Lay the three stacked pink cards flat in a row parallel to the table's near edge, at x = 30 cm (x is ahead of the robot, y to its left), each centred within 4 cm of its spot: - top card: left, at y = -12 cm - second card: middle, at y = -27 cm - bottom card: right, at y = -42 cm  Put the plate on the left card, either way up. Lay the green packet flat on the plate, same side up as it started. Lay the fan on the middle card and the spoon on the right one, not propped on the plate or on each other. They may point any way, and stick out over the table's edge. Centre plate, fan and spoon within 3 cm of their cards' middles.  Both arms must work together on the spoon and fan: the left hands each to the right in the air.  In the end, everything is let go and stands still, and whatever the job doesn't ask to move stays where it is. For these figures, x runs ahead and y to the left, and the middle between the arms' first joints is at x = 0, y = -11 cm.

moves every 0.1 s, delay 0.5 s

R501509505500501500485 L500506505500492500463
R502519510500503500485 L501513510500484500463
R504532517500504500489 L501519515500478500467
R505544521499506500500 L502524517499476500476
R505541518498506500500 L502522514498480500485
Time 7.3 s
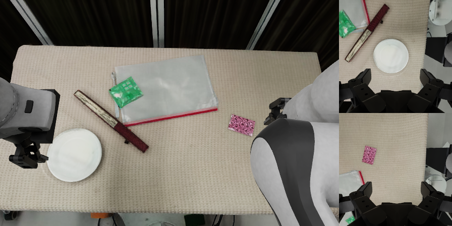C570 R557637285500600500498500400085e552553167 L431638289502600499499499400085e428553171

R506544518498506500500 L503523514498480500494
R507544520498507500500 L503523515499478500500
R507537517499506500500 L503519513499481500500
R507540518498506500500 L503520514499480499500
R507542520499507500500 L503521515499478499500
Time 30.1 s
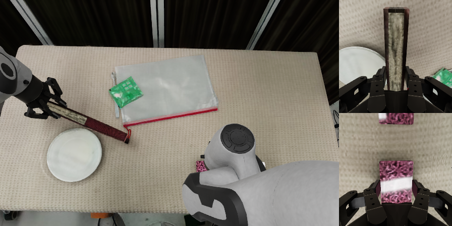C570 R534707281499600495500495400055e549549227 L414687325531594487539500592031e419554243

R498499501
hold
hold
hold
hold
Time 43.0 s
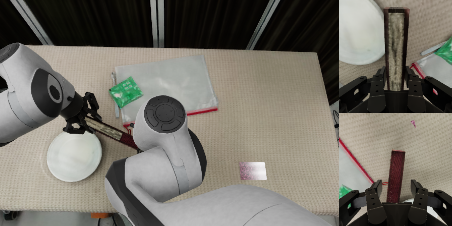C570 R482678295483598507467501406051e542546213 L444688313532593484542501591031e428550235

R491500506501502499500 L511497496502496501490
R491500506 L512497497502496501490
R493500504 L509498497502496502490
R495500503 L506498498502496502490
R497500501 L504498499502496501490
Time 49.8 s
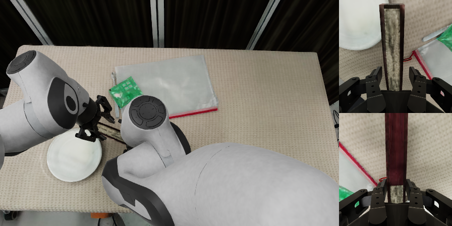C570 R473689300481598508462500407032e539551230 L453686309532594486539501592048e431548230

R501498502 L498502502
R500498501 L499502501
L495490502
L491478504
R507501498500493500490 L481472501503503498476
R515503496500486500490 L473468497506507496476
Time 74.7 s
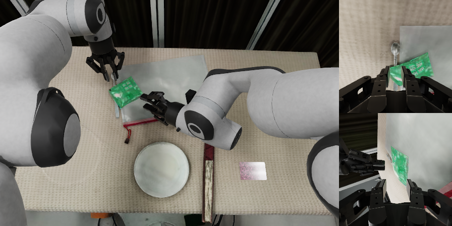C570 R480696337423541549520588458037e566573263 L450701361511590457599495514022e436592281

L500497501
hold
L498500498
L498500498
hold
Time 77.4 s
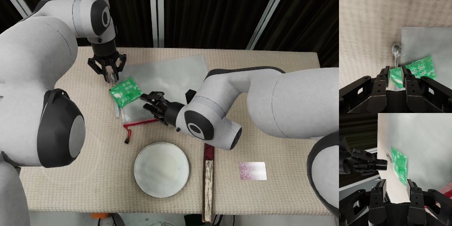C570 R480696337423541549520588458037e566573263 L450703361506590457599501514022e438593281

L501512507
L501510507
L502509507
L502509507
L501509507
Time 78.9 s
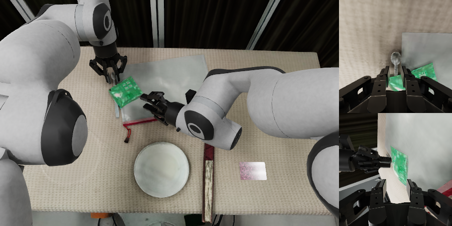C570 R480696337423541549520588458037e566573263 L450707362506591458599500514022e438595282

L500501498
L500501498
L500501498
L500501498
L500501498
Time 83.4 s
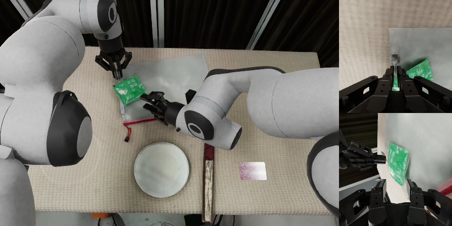C570 R480696337423541549520588458037e566573263 L455703364506590457599499512006e440596282

L503489499
L501492498
L500495498
L499498498
L498500497
L498502497
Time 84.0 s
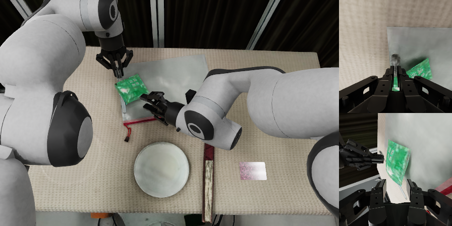C570 R480696337423541549520588458037e566573263 L456700364506590457599500514006e440596282

L498502497
L499501498
hold
hold
hold
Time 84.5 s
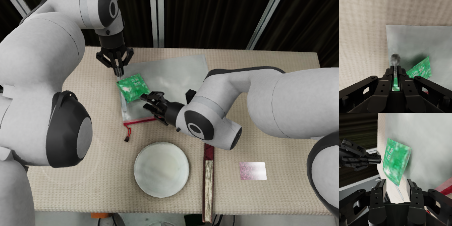C570 R480696337423541549520588458037e566573263 L457698364506590457599500514006e440595282

L499500502
L499501502
L499502502
L499502502
R494505503 L499502502
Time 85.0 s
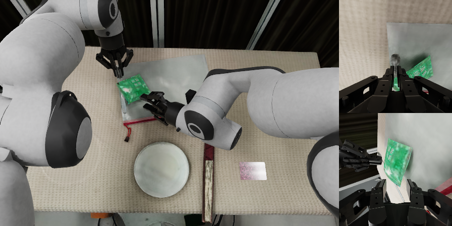C570 R480696337423541549520588458037e566573263 L457699363506590456599500514006e440595282

R487509505 L499501502
R481513508
R477517511
R480517512
R483518514
R486517515
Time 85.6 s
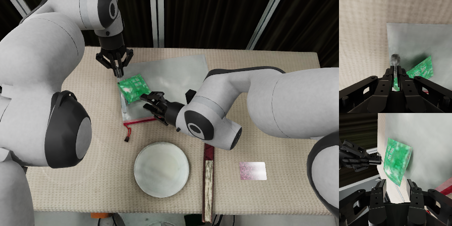C570 R480696337423541549520588458037e565573263 L457699364506590457599500514006e440594282

R489516514
R490515514
R490515513
R490514512
R490514511
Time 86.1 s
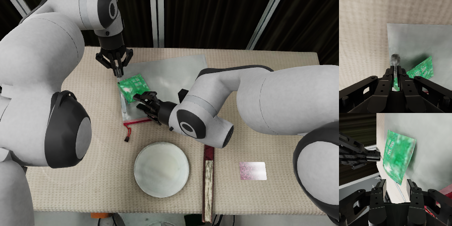C570 R474698337422540548520589458037e562575266 L457699364506590457599500514006e440594282

R491514511
R492514510
R493514510
R494514509
R496513508
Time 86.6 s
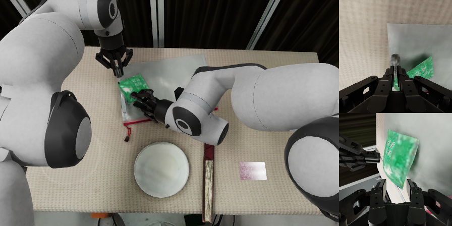C570 R471699340422540548519589458037e561578268 L457699364506590457599500515006e440594282

R497512507
R497512507
R497511507
R497510506
R497507504
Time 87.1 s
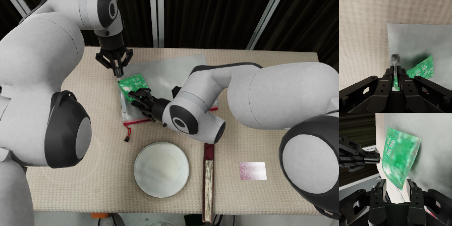C570 R469699341422540548519589458037e560579269 L457699364506590457599500514006e440594282

R499504503
hold
hold
hold
hold
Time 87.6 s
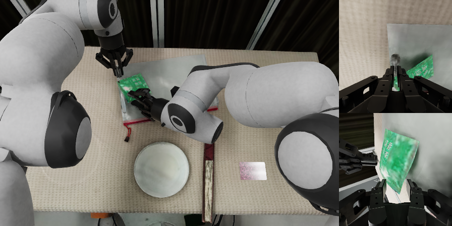C570 R468702342423541549520588458037e559581270 L457699364506590457599500514006e440594282

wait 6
R501499499500500500483 L500503499
R501498499500500500483 L500507499
R501497499500500500467 L491509498
R500496498500500500477 L483509497
R500494498500500500484 L473505496
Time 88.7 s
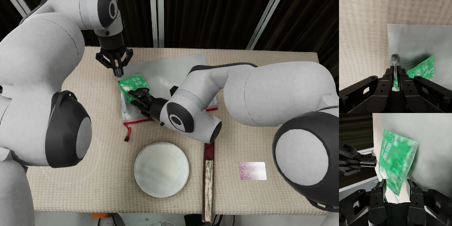C570 R468703343423541549520588458037e559582271 L457699364506590457599500514006e440595282

R500493498500500500488 L468500495
R500492499500500501488 L469498494
R500491498500500501488 L475493493
R500490498 L481489492
R500490498 L487487492
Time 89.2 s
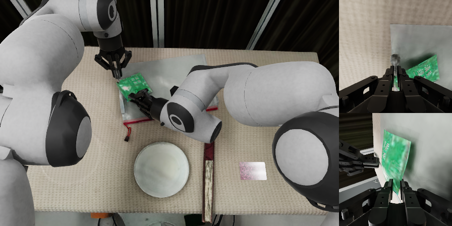C570 R468703343423541549521588458012e559582271 L454701364506590456599500514006e439596282

R500490498 L490487492
R500490497 L491488491
R499490497 L491489490
R499490497 L491490490
R499490496 L491490490
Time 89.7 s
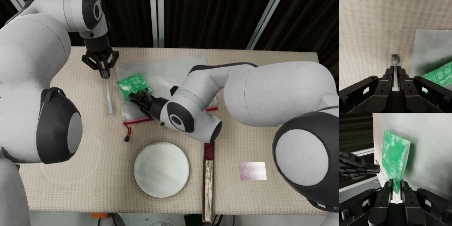C570 R468703343423541549521588458012e559582271 L444701364506590456599500514006e435595282

R499490496 L493491491
R499491496 L495492491
R499491496 L497493491
R499491495 L498494491
R500492496 L498495491
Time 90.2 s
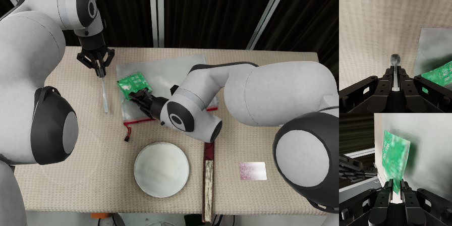C570 R468702344424541550521589458012e559581271 L441698364506590457599500514006e434593282

R501494496 L498495491
R502497498 L498496492
R502499499 L499497494
L500499497
hold
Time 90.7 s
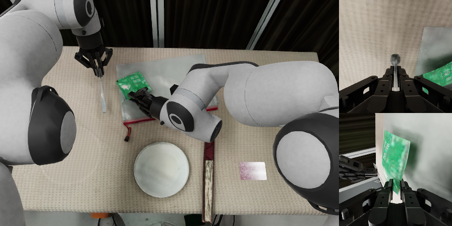C570 R468701343423541549520589458012e559581270 L440697363506590457599500514006e434592281

L501502500
R498501501 L501503501
R498501501 L501502502
R498501501 L501501502
L501501502
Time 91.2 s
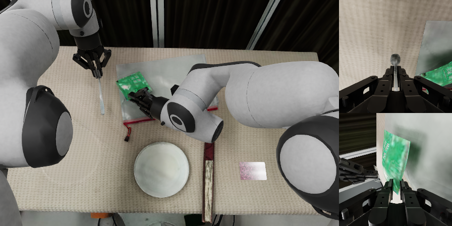C570 R469699342423541549520588458012e559579269 L439696361506590456599500514006e434589280

L501501502
L501501502
L500501502
L500501502
L500501502
L500501502
R502490494502494498490 L493498494499494500494
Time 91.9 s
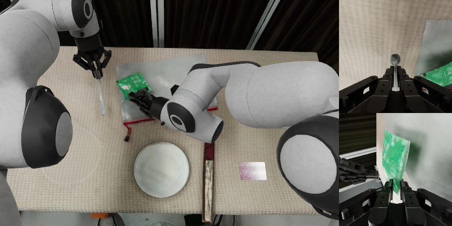C570 R469699342423541549520588458011e559579269 L439696361506590457599500514006e434588279

R506479487503488497490 L486496486500488500494
R512471477504482495490 L479493475500480500494
R521466468503479493490 L477489465500475499494
R521473470502484493490 L483487467500479498494
R525480462502484492490 L484484464500478498494
R525487454503482491490 L486483463500476498494
R521492458502484493490 L491486467500479498494
R523494455502483493490 L489487465500478498494
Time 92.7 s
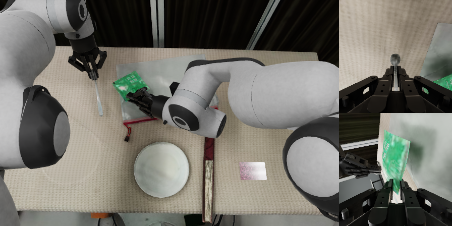C570 R468695340418540541525590463011e561577267 L434697359508590458597502522006e433586278

R526495453502481494490 L488487464500477499494
R524496457501483494490 L491489467500479499494
R527496455502483494490 L489488465500478498494
R528497453502482493490 L488487464500477498494
R526497458502484494490 L490488467501479498494
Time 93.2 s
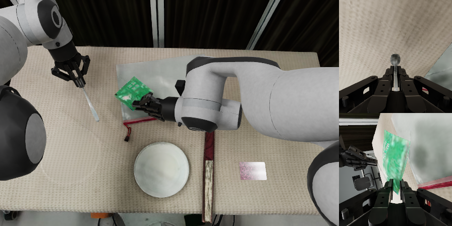C570 R474690329414545525539588474011e563568259 L425693351518590461590502544006e429576272

R528498456502483493490 L488487466501478498494
R530498454502482492490 L488487464501477498494
R527498459502484493490 L491488468500479498494
R529497457502484493490 L490487466500478498494
R530497454502482492490 L489487466500477499494
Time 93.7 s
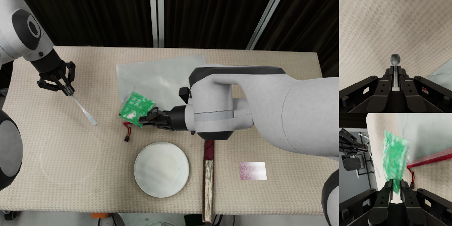C570 R480690316413549508548587488011e564563253 L418690342526591466577502564006e426568265

R528497459502484493490 L491489469501479499494
R530498457502483492490 L490488467501478498494
R531498455503482492490 L489488466501477498494
R529498460503484493490 L492489469501479498494
R530499458504483493490 L498491477500485498494
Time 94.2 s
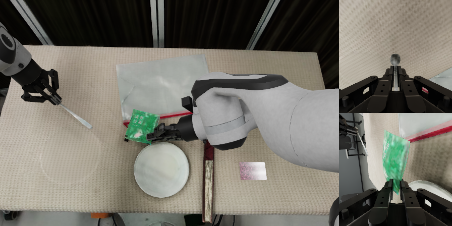C570 R487691302416554492554584502011e562559247 L409687333532591473561502579006e423562256

R531499458504482493490 L505493485500490498494
R529499461504483493490 L510496492500493498494
R526504468503486494490 L511498495500495499494
R523508474503490495490 L510499495500496499494
R520511479502492496490 L510499495500496499494
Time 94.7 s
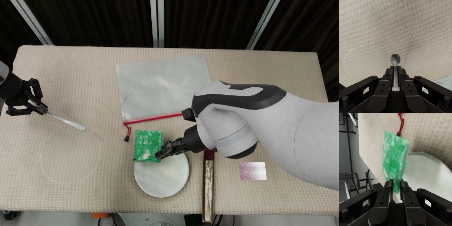C570 R493691288424560476558580516011e560555241 L402685323537591482542501591006e421556248

R517510484501494497490 L509499496500497498494
R514511490501496497490 L506498497
R511512495501498498490 L503498498
R510514497501498498490
R509516497
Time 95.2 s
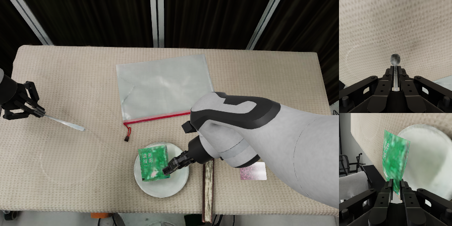C570 R499693277432565466558576529011e557552237 L401684321538591484538501593006e420555245

R509517497
R508517498
R508514499
R507511500
R507508501
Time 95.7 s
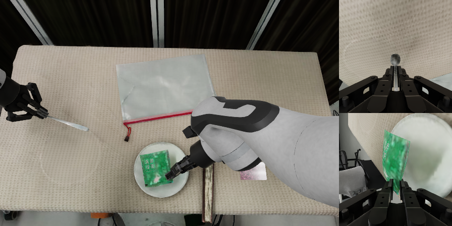C570 R501695274434565464557576531011e558553238 L404683320540591485535500594006e421554244

R506506502502499498490
R506505502502499498490
R506505502502499498490
R505504501
R504503500
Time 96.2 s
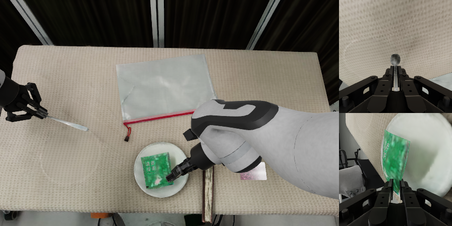C570 R501699273434565463557576531011e560554241 L404683320540590485535500594006e420554243

R502502499
hold
hold
hold
hold
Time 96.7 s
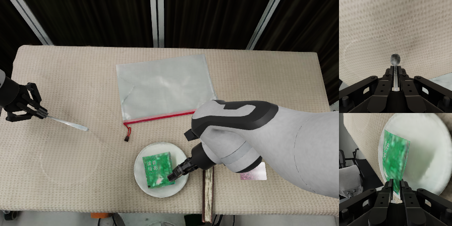C570 R503700274435566464558575532011e560555241 L404683320540590485535500594006e420554243

hold
R500502500
R500505500
R500506500
R500505499
R500504500501500498520
R500503501502500496520
R498502500505500490520
R497500497507500485510
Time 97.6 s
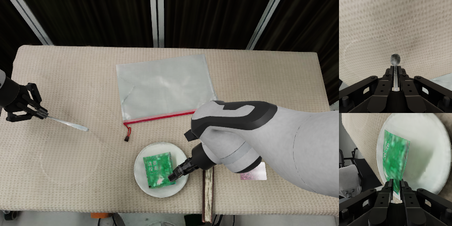C570 R503701274435567464558574533011e560555242 L404683320540590485535500594006e420554244

R497498496510501480500
R498494495512501477500
R501491495514502475500
R505489496514503474500
R512484499515503474500 L511500498
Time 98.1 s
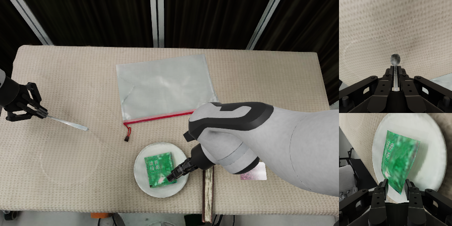C570 R503703275438571466561571536031e559555241 L403683321540591485535500594006e420554244

R518480501515503474500 L522500496
R519475502513499481500 L537500493
R519472502511496488500 L548500490
R519471502509494493500 L554498488
R519470501507492495500 L555496486501497502494
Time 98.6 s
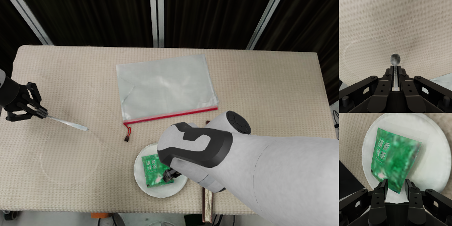C570 R501703275459588477576547545031e549551232 L403683321540591485535500593006e421554244

R518469499507489496500 L554494485501496502494
R517468499507488497500 L553494484501496502494
R515475497505491497500 L539494486501496502494
R513476498505490498500 L539495486501497502494
R511478500506489498500 L540495486502497502494
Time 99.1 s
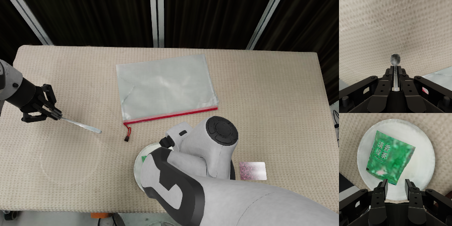C570 R504696277476596489579526555031e542547215 L416685320541590483538501592006e423553243

R510477502506488498500 L546496486502497502494
R508482500504491498500 L538496487501497502494
R506484502504490499500 L540496486501497502494
R503485505505489499500 L541496487501496502494
R501485508505488499500 L545496486501496502494
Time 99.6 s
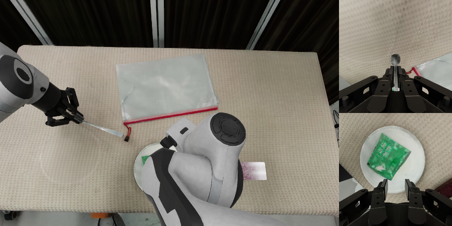C570 R507687280479598494571520567031e539546201 L432684316540590483538501593006e427551238

R500487507504491499500 L536496487501496502494
R495489512504490500500 L537496486501497502494
R492490516505489500500 L539496486501497501494
R490492520506488500500 L544497485501497501494
R491495517505491500500 L534497487501497502494
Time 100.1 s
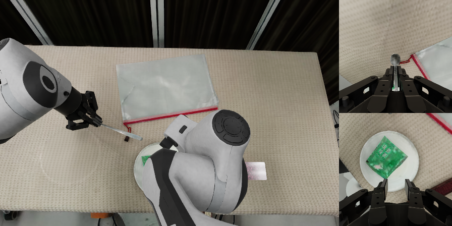C570 R508682283481598499561513578031e539547195 L447684314540590483538501593006e430550235

R486498523506488500500 L535497486501497502494
R482500528506486501500 L533497486501496502494
R483501525505488501500 L526496487502496502494
R487502517502493501500 L525497486502497502494
R492503509500497501500 L523497486501497502494
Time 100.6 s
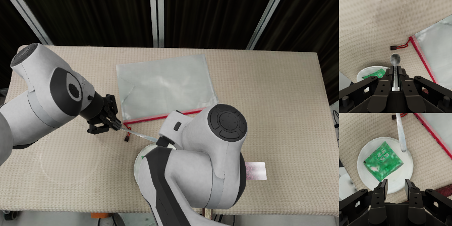C570 R507678287482598503549506587031e539547195 L462684311541590483538501593006e433549232

R496502505 L522496487501497502494
R498500504 L515496489501497502494
R499499503 L513497490501497502494
R500499503 L511497490501496502494
R500499503 L511497490502496502494
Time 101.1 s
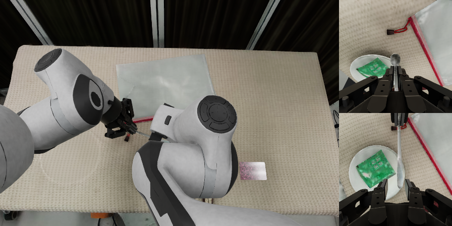C570 R502677294481598508536500593031e540546201 L474684308540590483538501593006e435549231

R501500502 L511497490502497502494
L511497490502497501494
L510496490501497501494
L510496490501497502494
L507497491501497502494
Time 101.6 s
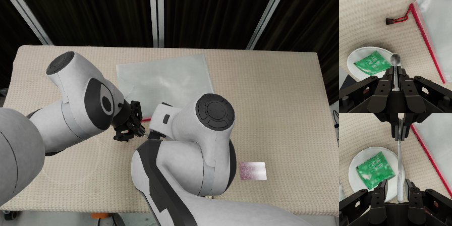C570 R501678295481598507535500594031e541546203 L479684306540590483538501593006e436549231

L504497492501497502494
L502497493502497502494
L500497494502497502494
L501497494502497502494
L501496493501497501494
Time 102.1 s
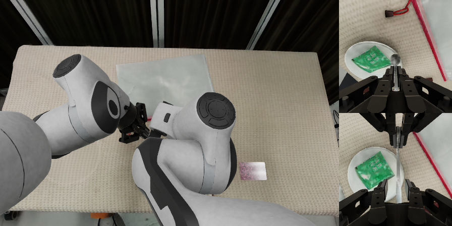C570 R502678296481598507536500593031e541546204 L483684304540590483538501593006e437549230

L501496494501497501494
L500497495
L500498498
hold
hold
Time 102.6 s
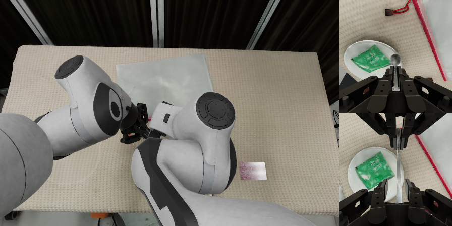C570 R502678296481598507535500593031e541546204 L484684304540590484537501593006e437548229

L500502501
L500502501
L500502501
L500502501
L500502501
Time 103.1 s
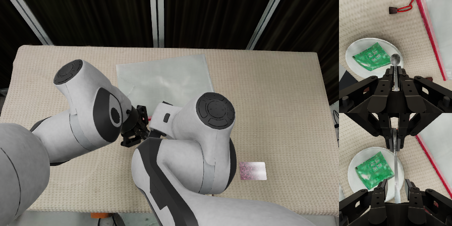C570 R502678296481598507535500593031e541546204 L484683302540591485535500594006e436548226

L500502501
L500502501
R499506500 L500502501
R497511500 L500501502
R497515501 L500501502
R496517502 L501500502
R496515503 L501500502
R496514503 L501499502
R496513503 L501499502
R496511503
R497510503
R497508503
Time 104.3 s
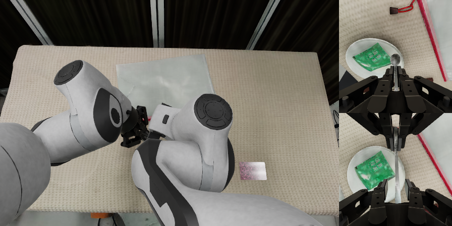C570 R501680295481598506535501594031e541546206 L484683302539591485535500594006e437548227

R497508503
R497507503
R497506503502501500469
R497505503502501500469
R498504503501501501473
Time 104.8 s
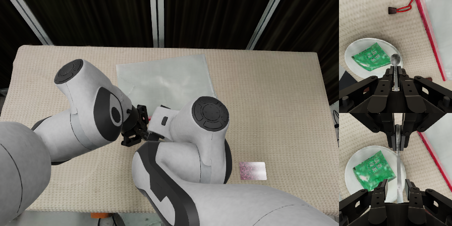C570 R501684295481598506535501594031e542546211 L484683303540591485535500594006e437548227

R498504502501501501482
R497504500501501501490
R497503501501501501490
R498503501501501500490
R498502500
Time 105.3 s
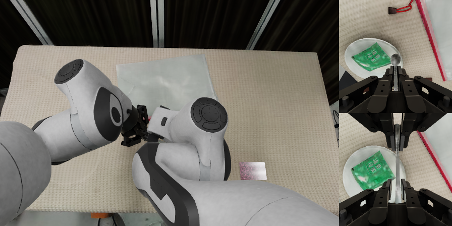C570 R500685296481598507535500594014e542546213 L484683303539591485535500594006e437548227

R498501500 L501498499
L501498498
L502497498
L502497498
L502497498
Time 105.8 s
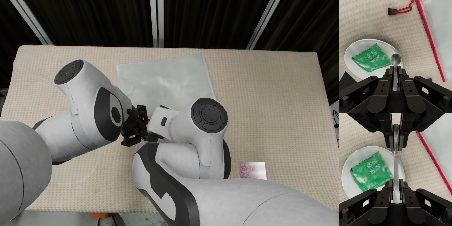C570 R500685296481598507535500594010e542547214 L484684303539591486534500594006e437548228

L502497498
L502498498
L502498498
L502498498
L502498498
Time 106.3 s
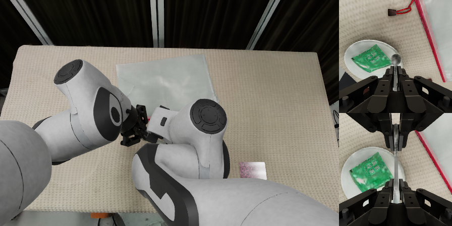C570 R500686296481598508536500593010e542547214 L483684303539591486535500594006e437548227

L502498498
L502498498
L502498498
L502498498
L502498498
L502498498
L502498498500501500522
L502498498500501500522
L502498499500500500520
L496502503501499501512
R503498501 L491506504501497502500
R503498501 L490508504500497502500
R503498501 L491508504500498502500
R503498501 L493508504
R503498501 L495507503
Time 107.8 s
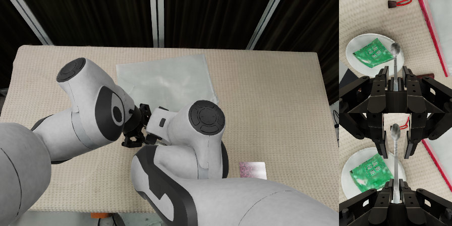C570 R499686296481598508536500593010e542547215 L486681301540590484537500593027e437547226

R502498501 L497505502
R501498500 L499503502
R501498500
R500498499
R500499499
